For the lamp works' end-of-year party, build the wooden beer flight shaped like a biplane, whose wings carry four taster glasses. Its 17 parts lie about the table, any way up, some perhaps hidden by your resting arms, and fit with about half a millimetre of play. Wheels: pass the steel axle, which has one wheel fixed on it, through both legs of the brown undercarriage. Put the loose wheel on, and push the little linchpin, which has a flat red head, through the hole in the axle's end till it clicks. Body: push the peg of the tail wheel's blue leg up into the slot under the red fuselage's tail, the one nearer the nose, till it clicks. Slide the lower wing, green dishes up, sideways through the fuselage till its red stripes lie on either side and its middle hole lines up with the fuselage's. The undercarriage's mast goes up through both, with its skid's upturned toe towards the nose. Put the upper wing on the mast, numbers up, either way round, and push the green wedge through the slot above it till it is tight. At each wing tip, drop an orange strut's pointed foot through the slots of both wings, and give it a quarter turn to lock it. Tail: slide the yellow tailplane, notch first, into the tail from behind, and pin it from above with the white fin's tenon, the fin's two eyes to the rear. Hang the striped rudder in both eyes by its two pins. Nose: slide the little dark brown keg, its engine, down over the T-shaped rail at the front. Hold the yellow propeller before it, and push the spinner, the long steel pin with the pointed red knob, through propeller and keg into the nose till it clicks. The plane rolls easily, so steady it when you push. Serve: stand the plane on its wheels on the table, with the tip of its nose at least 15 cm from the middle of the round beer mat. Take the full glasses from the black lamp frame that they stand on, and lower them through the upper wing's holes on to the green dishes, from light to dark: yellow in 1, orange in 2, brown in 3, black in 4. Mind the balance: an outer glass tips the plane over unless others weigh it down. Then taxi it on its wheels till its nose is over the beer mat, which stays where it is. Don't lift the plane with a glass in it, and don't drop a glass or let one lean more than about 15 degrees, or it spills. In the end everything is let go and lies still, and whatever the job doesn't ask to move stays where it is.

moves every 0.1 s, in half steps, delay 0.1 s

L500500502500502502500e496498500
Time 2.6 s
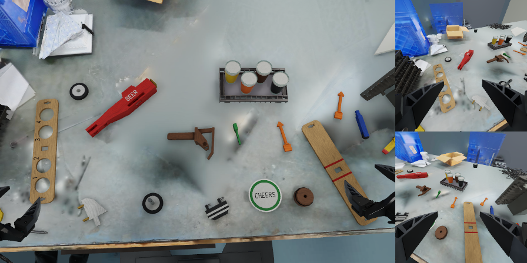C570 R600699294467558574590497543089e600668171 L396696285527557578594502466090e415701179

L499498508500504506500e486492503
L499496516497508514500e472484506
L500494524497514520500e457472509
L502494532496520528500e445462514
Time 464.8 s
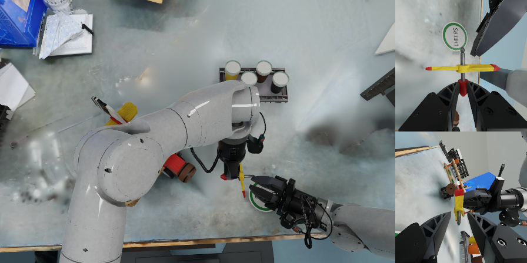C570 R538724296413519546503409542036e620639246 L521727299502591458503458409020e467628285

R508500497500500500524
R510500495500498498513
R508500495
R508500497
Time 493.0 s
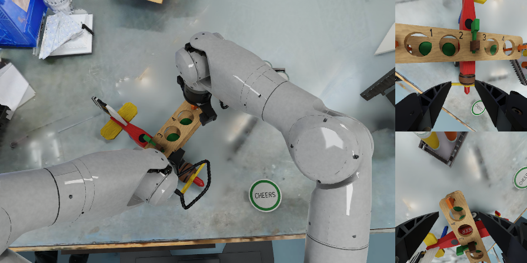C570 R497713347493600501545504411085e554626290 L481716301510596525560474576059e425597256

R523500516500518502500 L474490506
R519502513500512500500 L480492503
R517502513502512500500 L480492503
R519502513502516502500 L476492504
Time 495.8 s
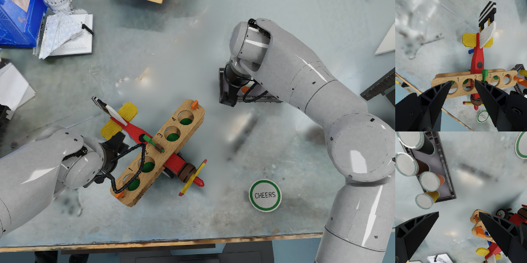C570 R521713364486598511473507404085e570630290 L447706308510596525559474576059e406599234

R517506513500516502500 L476494504
R521506515500518502500 L472494506
R521506513500518504500 L471494508
R515506511500512502500 L482496505
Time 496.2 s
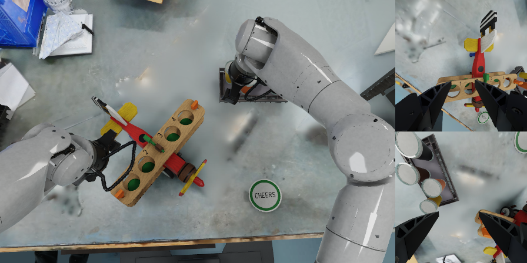C570 R525714366485598512461506408085e571631290 L442705309510596524560474576059e405599232

R515506509500512502500e496494500 L482496505
R517506513500516502500e496494500 L476494504
R527506516502516498500 L470494506
R523508516500518500500 L472494506
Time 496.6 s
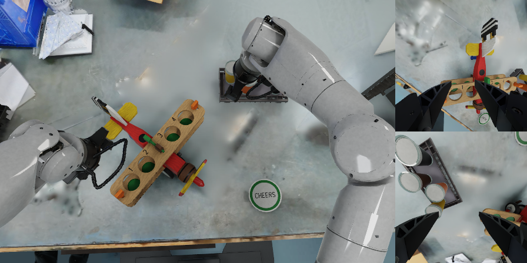C570 R528715369485598515452506412085e572632290 L437703310510596525560474576059e403600230

R515508509498512502500 L480496505
R515506511500512502500 L480496505
R519508511502516502500 L476496504
R521510513500518502500e498496500 L472496506
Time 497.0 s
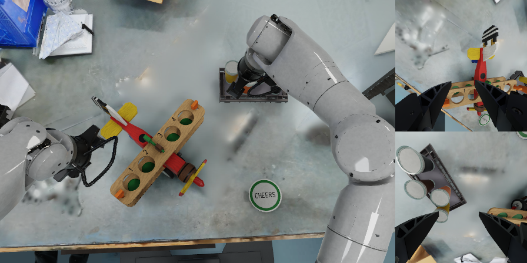C570 R531716371485597516443505418085e572633290 L433702311510596525560474576059e402601229

R519510511498516502500e490494501 L472496506
R521506513502512498500 L480498505
R519506511502512500500 L480498505
R517510509500516502500 L476498504
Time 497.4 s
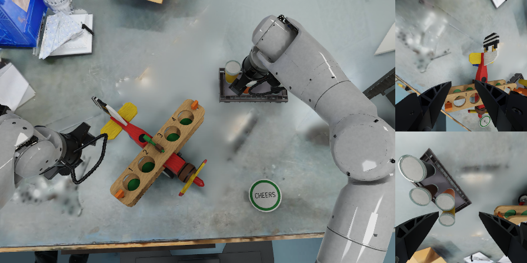C570 R534717373485597518435504424085e572633290 L428702312510596525560474576059e401602228

R519512509498516502500e492500501 L472498504
R517510509500514502500e488494501 L476498504
R523508514502512498500 L478498504
R514506507500506498500 L488500501
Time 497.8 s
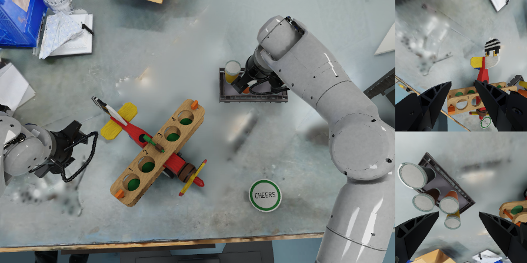C570 R537718375485597519428502431085e572633290 L423701313510596525559474576059e400602227

R512508505498508500500 L488500501
R512510505498510500500 L486500501
R512512507500510500500e488494501 L484502503
R510510505500508500500e486490501 L486502503
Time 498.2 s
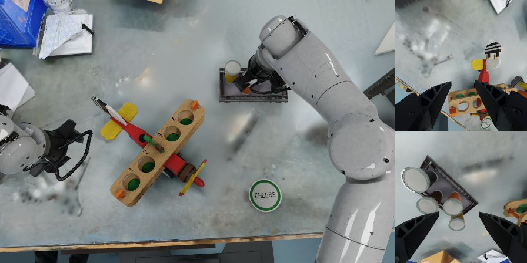C570 R538720376484597519424500435085e572634290 L420701313510596525559474576059e400603227

R516508505500508496500 L486502501
R512504507502508500500 L488502499
R510506505500506500500 L490502501
R506508502e488496501 L492502501
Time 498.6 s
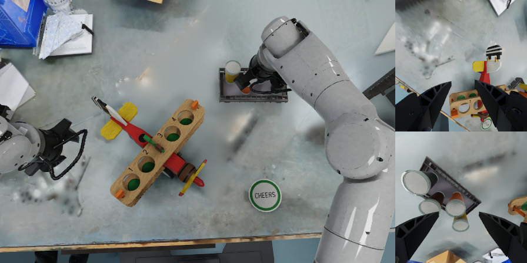C570 R540721377486597521421501439085e570633290 L418700314510596525559474576059e399603226

R504508502500504500500e484492501 L492504499
R510506503 L492504499
R510506501500504498500 L492504499
R504506500500504500500 L494504500
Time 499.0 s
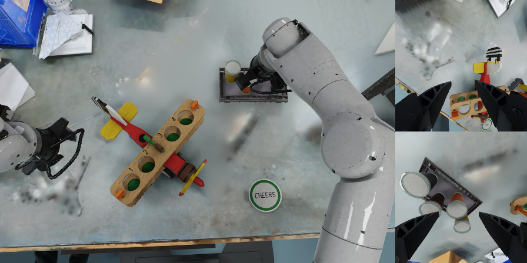C570 R541722378486597521419501441085e569632291 L416701314510596525559474576059e399604226

R504506500500504500500 L494504500
R504508500498504500500e484496503 L494504500
R504508500e480494503 L494504500
R510504503500504496500 L496504500
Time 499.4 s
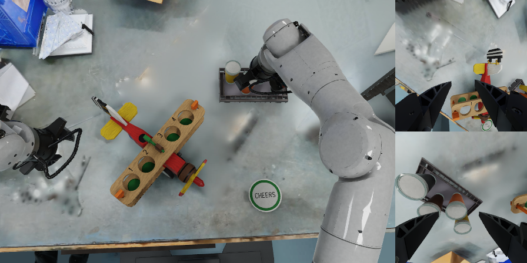C570 R541723378485597521418500443085e568632291 L415701314510596525559474576059e399604226

R508502503 L496504500
R504504500500502500500 L496504500
R504504500 L496504500
R504506500500504500500e488496501 L496506498
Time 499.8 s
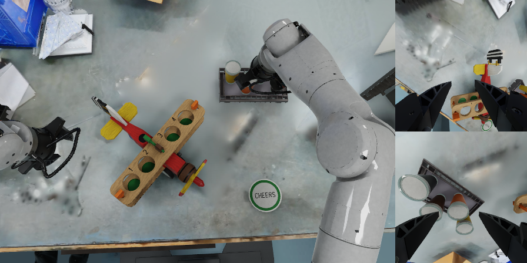C570 R541723378486597522417500445085e566632291 L414701315510596525559474576059e398604227

R502508500e484494501 L496508498
R508506501500502496500 L498508500
R506506500 L498508500e506494506
R504504500 L498506498e506494504
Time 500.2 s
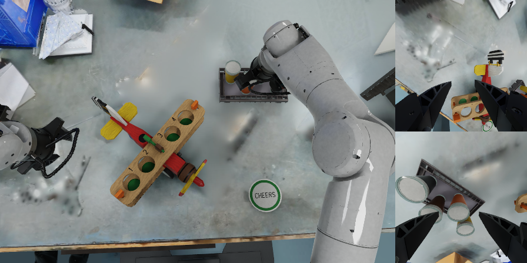C570 R541724378486596522416500446085e565631291 L414702315511596525559473576059e398604227

L496504498
hold
hold
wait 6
R498510502500508500477
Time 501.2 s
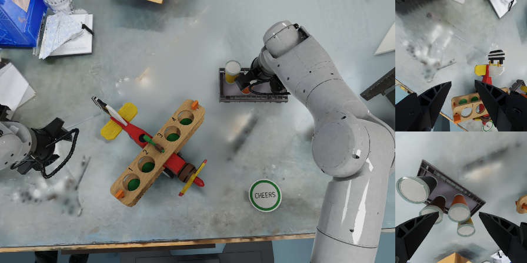C570 R542724378486597522416500446085e565632291 L413702315511596525559474576059e399604227

R496518502500512500477
R492520501500506502487
R492518501
R494518504
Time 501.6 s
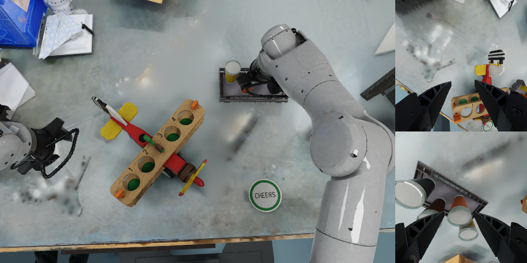C570 R542729379488597523413500451063e564633292 L413702315511596525559474576059e399604227

R492516505e479510507
R494510506e480506505
R502506504
R500504502
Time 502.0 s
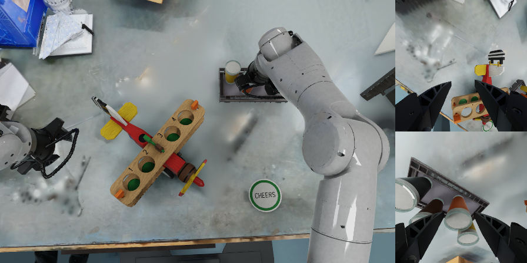C570 R541731380487597523413500451063e562635293 L413702315511596525559474576059e399604227

R498504502
hold
hold
R498498500500500500460
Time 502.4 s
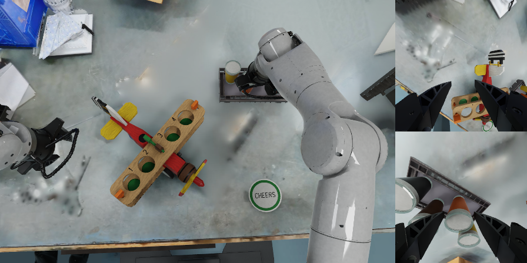C570 R541732380487597523413500451063e562636293 L413702315511596525559474576059e399604227

R498498500500500500460
R500498500500500500460
R500500500500500500460
R500500500500500500460
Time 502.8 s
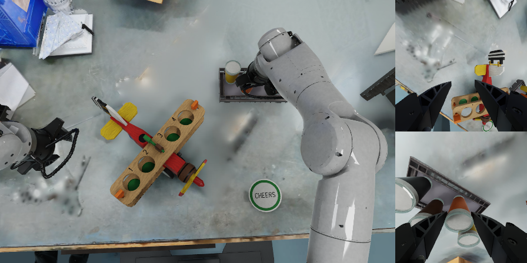C570 R540732380487597523413500451052e562635293 L413702315511596525559474576059e399604227

R500488500
R500476500
R500468502
R500466504
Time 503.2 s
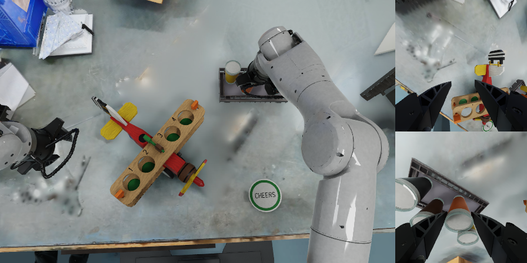C570 R540729380487597523413500451052e561634292 L413702315511596525559474576059e399604227

R500468502e488478495
R500468502e486478493
R502468502
R500468502
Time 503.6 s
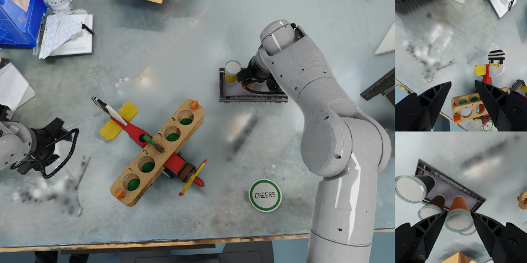C570 R541723380487597523413500451052e560630291 L413702315511596525559474576059e399604227

R500468502
R500468502
R500478502
R500490502e490492497
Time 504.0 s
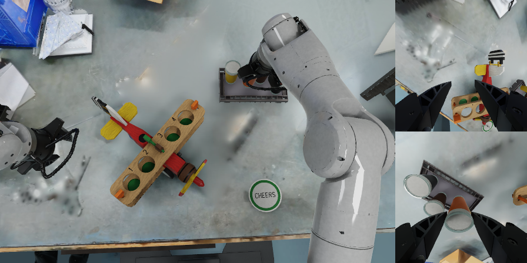C570 R541718380487597523413500451052e560628291 L413702315511596525559474576059e399604227

R500496500e490494499
R500494502
R498492502
R498494502
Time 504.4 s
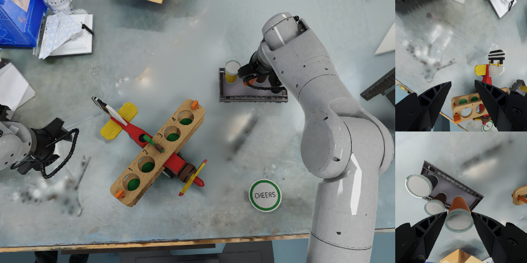C570 R541719380488597522413500451052e559627290 L413702315511596525559474576059e399604227

R500494502
R500494502
R498494502
R498494502
R500494502
R500494502
R500494502
R494494498500498500490e502496498
R485488481496490500490e506490494
R469480462490480501490e515482491
R457468449490474501490e521478487
R452458445490470501490e525472484
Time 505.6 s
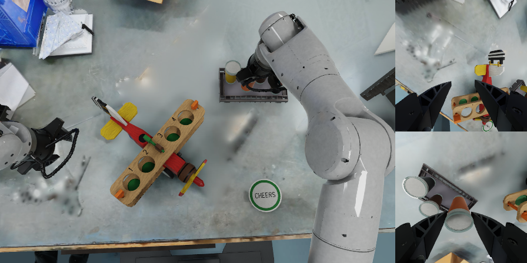C570 R537716373487598515420499441052e561625289 L413702315511596525559474576059e399604227

R448450440490468499490e525472482
R454446447494470498490e525472480
R459444455498472498490e523474482
R470452466500478498490e519478483
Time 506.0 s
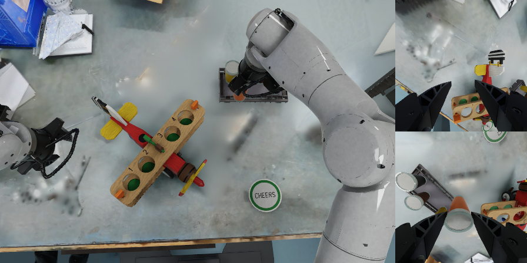C570 R529706361488599507434497425052e566620286 L413702315511596525559474576059e399604227

R479468481502486500490e513486489
R491484491e506494494
R496494498
R496496500
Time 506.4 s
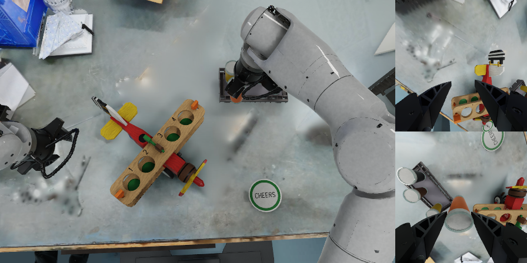C570 R527702359488599507439498421052e568618284 L413702315511596525559474576059e399604227

R496496502
R496496502
R498496500
R498496500
R496496502
R496496502
R498496502
R498496502
R498496502
R496496502
R498496502
R478494492500492502490e498498500
R430488465499472508490e496496498
R371476425499446514490e494490496
R335460386501424516490e495486492
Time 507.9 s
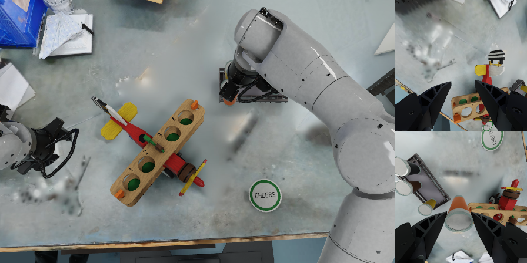C570 R514701352482598503456495410052e567617283 L413702315511596525559474576059e399604227

R331444358503410516490e493484489
R351438341505406512490e493482489
R384442346507414509490e495484490
R423452372510430507490e497486492
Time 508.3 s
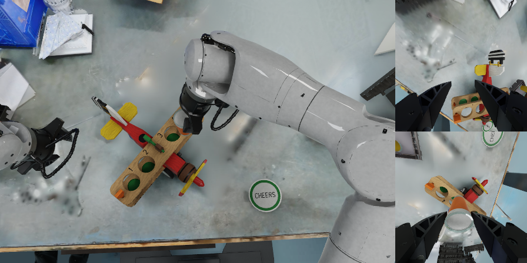C570 R485690322476597493519497402052e566614282 L413702315511596525559474576059e399604227

R458468419508456503490e500492494
R484484467504482500490e500496498
R494494494
hold
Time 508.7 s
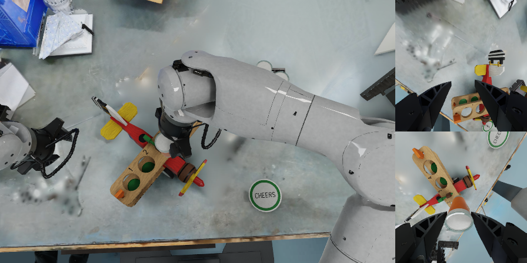C570 R480687312476597491537501407052e564614282 L413702315511596525559474576059e399604227

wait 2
R462534497e471518518
R397602489e415552544
R382622472e400566547
R436568471e444538524
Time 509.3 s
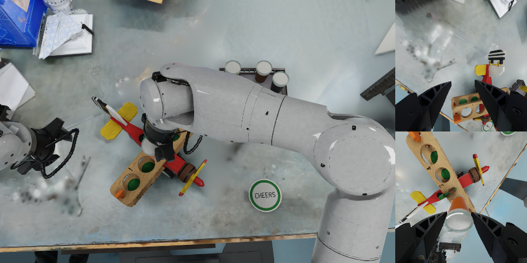C570 R465702310477597492538501407052e556618286 L413702315511596525559474576059e399604227

R480512493
R496496504
R498496502
hold
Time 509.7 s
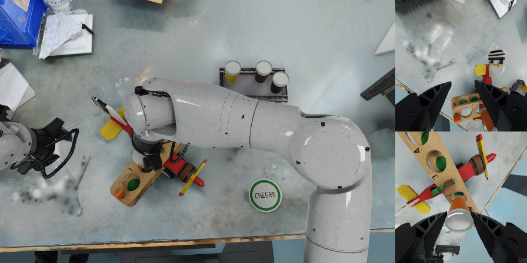C570 R463704309476597491538501407052e551622288 L413702315511596525559474576059e399604227

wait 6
R500504500
R500508498
R500512498
R500514496
R500514496498500502490
R502516496
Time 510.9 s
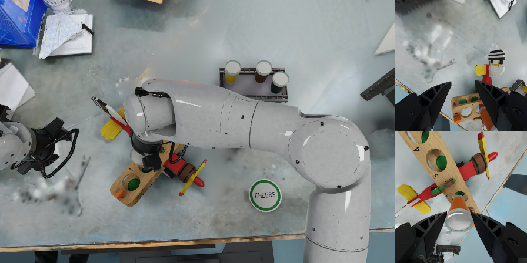C570 R462705309476597491538501407052e551623289 L413702315511596525559474576059e399604227

R502514498
R502512498
R502512498
R502514498e494496498
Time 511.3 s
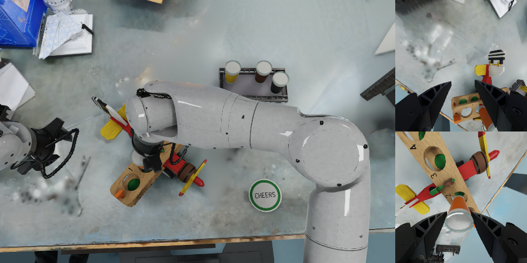C570 R462707309475596491538501407052e551624289 L413702315511596525559474576059e399604227

R502514498e494496498
R504512500
R502512500
R502514498
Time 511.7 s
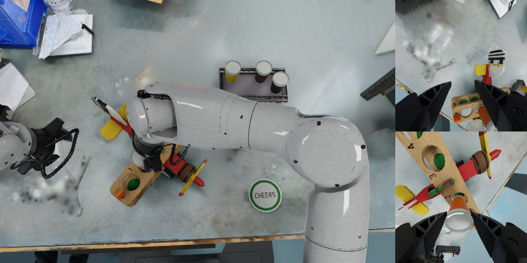C570 R462708309475596491537501407052e551624289 L413702315511596525559474576059e399604227

R502514498
R502514498
R502514498
R504514498
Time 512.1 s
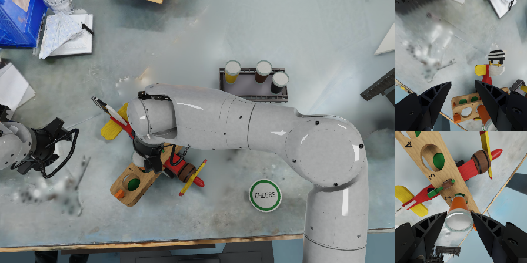C570 R462710309475596491537501407052e551624289 L413702315511596525559474576059e399604227

R504514498
R502514498
R502512498
R502512498
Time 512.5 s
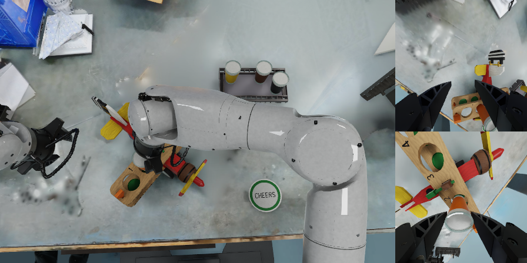C570 R462711309475596491537501407052e551625290 L413702315511596525559474576059e399604227

R502514498
R502514498
R502514498
R502514498
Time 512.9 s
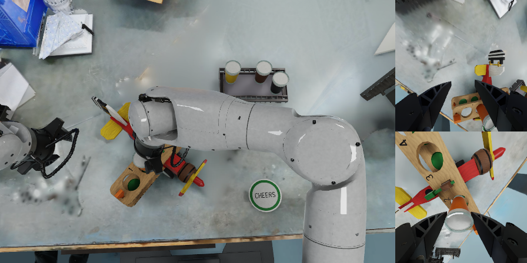C570 R462713309475596491537501407052e550626290 L413702315511596525559474576059e399604227

R504514498
R502514498
R502512498
R502510498
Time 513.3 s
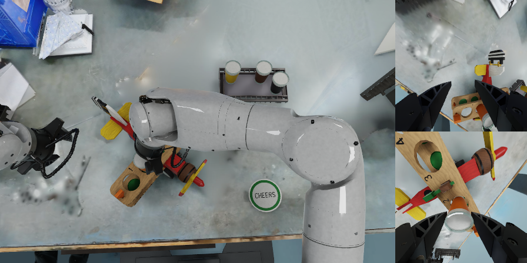C570 R462714309475596491537501407052e550627290 L413702315511596525559474576059e399604227

R502512498
R502510498
R504512498
R502512498
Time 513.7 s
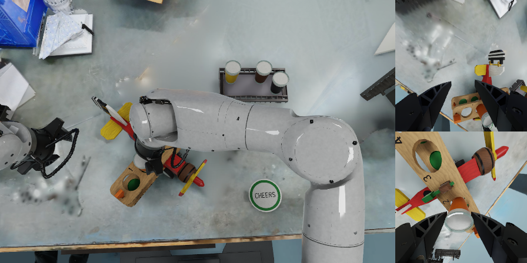C570 R462715309475596491537501407052e550627290 L413702315511596525559474576059e399604227

R502510498
R502510498
R502512498
R502512498
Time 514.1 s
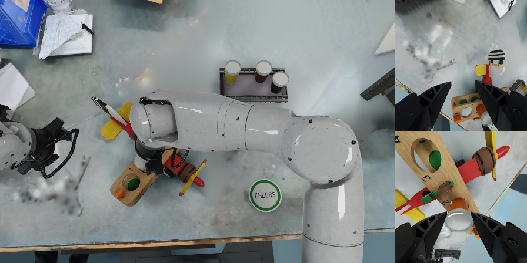C570 R462716309475596491537501407052e550628291 L413702315511596525559474576059e399604227

R502510498
R502512498
R502510498
R502508498
